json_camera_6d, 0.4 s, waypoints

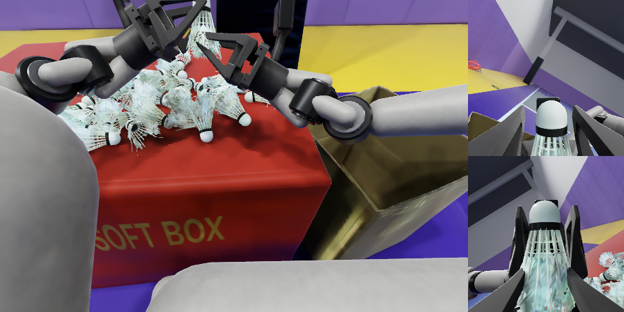R -46 -175 355, -88 -46 -13, -2 -25 97, 30. L -51 -223 345, 87 -48 -12, 1 26 -96, 43. Base. Camera 750, 0 -69 -72
{"right": {"position": [-0.046, -0.175, 0.355], "rotation": [0.476, -0.854, -0.210, -0.015, -0.247, 0.969], "gripper": 0.030}, "left": {"position": [-0.051, -0.223, 0.345], "rotation": [-0.499, -0.835, -0.233, 0.013, 0.262, -0.965], "gripper": 0.043}, "base": [0.000, 0.000, 0.000]}

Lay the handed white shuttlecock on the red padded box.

{"right": {"position": [-0.046, -0.175, 0.355], "rotation": [0.470, -0.856, -0.214, -0.008, -0.246, 0.969], "gripper": 0.029}, "left": {"position": [-0.051, -0.222, 0.343], "rotation": [-0.499, -0.835, -0.233, 0.012, 0.262, -0.965], "gripper": 0.021}, "base": [0.000, 0.000, 0.000]}
